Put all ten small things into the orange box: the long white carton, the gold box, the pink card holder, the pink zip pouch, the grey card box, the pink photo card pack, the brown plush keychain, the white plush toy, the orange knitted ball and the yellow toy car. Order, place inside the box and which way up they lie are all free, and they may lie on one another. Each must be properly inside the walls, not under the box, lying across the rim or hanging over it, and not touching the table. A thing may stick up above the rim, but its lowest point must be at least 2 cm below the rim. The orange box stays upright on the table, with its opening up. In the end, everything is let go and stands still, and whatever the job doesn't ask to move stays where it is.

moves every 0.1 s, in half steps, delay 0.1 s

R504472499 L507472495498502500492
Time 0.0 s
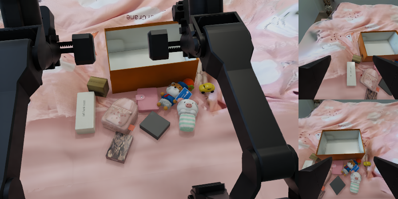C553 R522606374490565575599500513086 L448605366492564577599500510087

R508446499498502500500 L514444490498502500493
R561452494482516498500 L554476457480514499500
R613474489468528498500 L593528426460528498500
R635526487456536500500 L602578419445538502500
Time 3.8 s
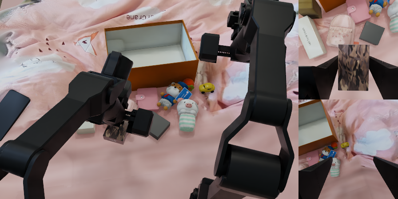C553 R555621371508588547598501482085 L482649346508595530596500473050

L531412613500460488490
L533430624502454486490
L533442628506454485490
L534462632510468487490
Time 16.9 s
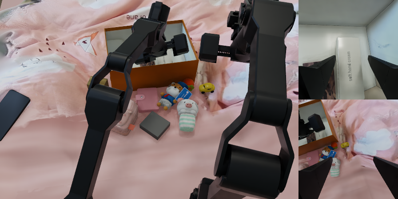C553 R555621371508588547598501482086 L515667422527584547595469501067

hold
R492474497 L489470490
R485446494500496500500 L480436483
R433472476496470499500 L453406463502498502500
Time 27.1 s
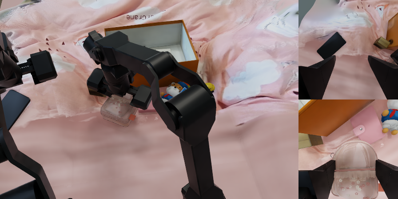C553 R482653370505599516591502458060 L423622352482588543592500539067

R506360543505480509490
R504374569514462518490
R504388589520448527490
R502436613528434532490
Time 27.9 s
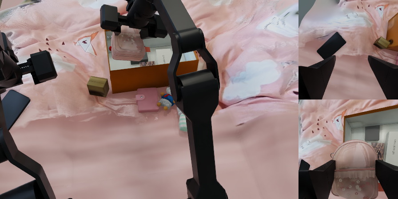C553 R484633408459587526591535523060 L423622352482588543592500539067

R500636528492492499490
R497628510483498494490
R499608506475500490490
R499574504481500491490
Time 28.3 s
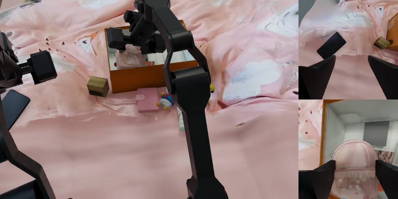C553 R484655411460590518590535524060 L423622352482588543592500539067

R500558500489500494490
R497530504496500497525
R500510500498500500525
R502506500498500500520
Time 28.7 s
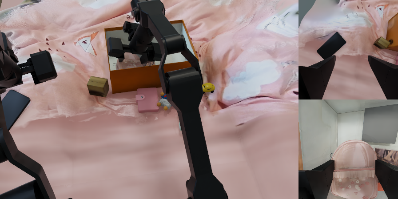C553 R484665411463592510592534521085 L423622352482588543592500539067

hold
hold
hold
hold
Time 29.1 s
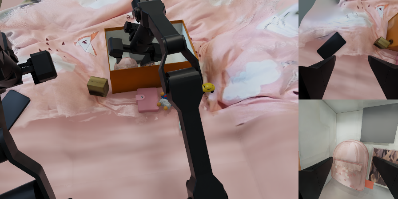C553 R484665411463592510592534521084 L423622352482588543592500539067

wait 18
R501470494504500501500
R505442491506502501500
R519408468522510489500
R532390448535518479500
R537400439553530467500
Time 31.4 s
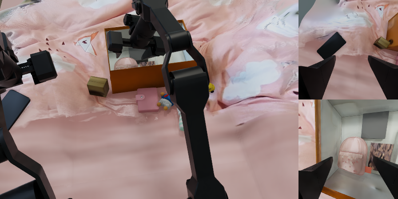C553 R487649405471592525595525521084 L423622352482588543592500539067

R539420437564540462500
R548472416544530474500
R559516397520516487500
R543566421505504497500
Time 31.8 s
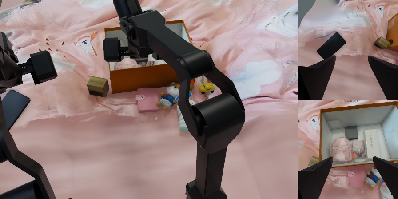C553 R496641388495584554600502507084 L423622352482588543592500539067

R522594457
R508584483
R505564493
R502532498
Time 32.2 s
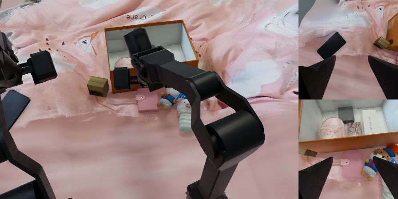C553 R499656382495583555600501506084 L423622352482588543592500539067

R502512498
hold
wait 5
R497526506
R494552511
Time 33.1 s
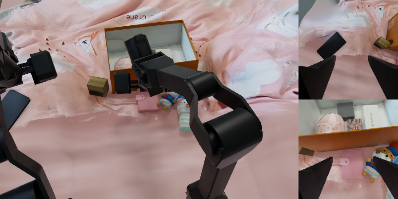C553 R499659383495583556600501506084 L423622352482588543592500539067

R495570507
R497568506
R500556502
R500542500
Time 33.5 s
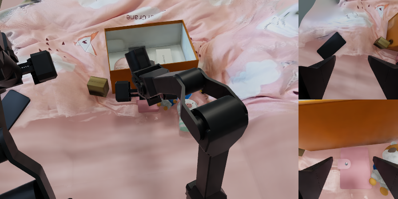C553 R498672384495583555600501506084 L423622352482588543592500539067

R500522500500500500463
R500508500500498500463
R502502500500500500478
R502500500500500500488
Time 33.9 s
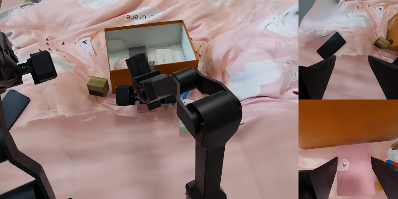C553 R498674384495583556600502507060 L423622352482588543592500539067

R500502498498500500488
R502502498498500500488
R500500500
hold
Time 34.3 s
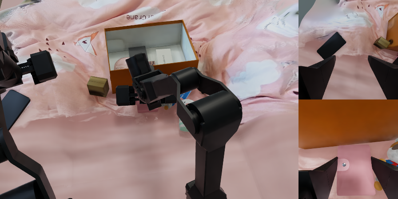C553 R498675384495583555600502507060 L423622352482588543592500539067

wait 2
R501466496
R501434490
R502388484
R503362478
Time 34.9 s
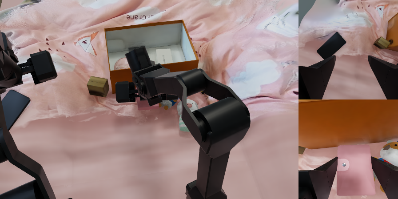C553 R499663382495584555600501507060 L423622352482588543592500539067

R501352506
R499358538502498500490
R493396594502486498490
R485434633502476498490
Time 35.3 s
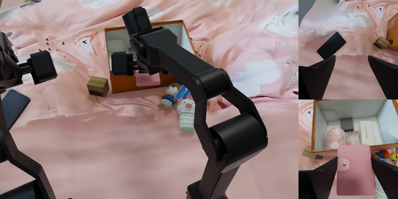C553 R498636390494583556600501509060 L423622352482588543592500539067

R484502645500470498490
R485546637500466498490
R486586615498470498490
R486602599500476500490
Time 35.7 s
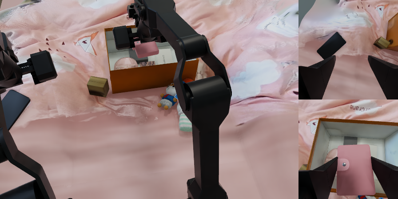C553 R496644417482584552595501531060 L423622352482588543592500539067

R489598577500488500490
R495588566500494500490
R496566540
R495550523
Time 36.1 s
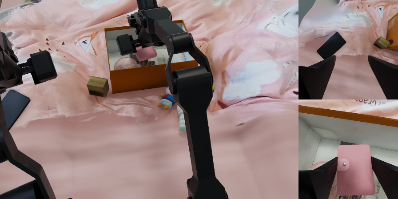C553 R494663429480584550593501536060 L423622352482588543592500539067

R497526510500498500525
R499508504500498500525
R500498502502500500519
hold
